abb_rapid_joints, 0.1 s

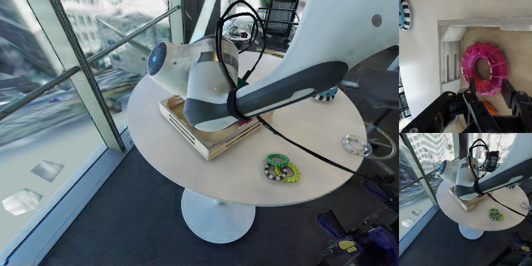R joints 29 59 -1 -66 -41 102 39, 680 184 62, 9 -70 -71, -11 70 -71, 40. Camera 290 524 479, 60 -34 -73, -48 -88 1
MoveAbsJ [29.3,59.1,-0.9,-66.1,-41.4,102.0,39.0], vmax, fine, tool0;
g_MoveTo 40.1;

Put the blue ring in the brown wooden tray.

MoveAbsJ [27.1,50.5,-1.8,-77.7,-41.7,106.0,40.3], vmax, fine, tool0;
